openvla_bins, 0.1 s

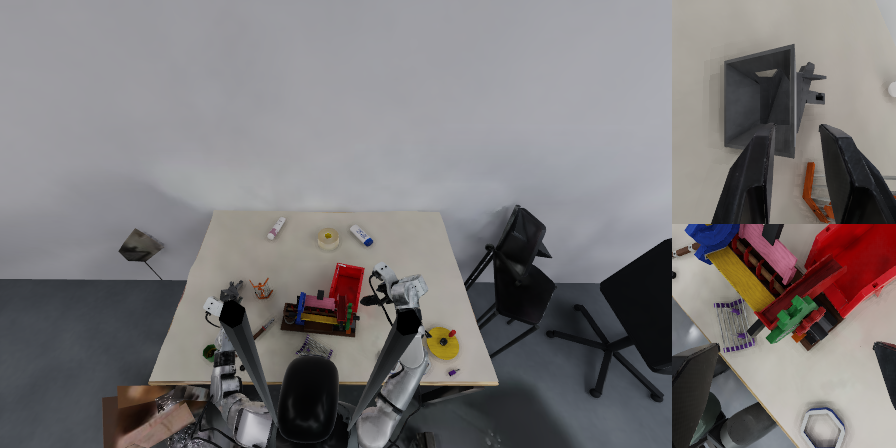R 112 228 860, -60 35 72, 68 -25 69, 82. L -401 283 1039, -33 -24 91, 50 -87 -4, 25. Camera 1061, 1 -65 -76

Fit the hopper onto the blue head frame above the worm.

128 128 128 128 128 128 254 125 127 135 126 128 127 82
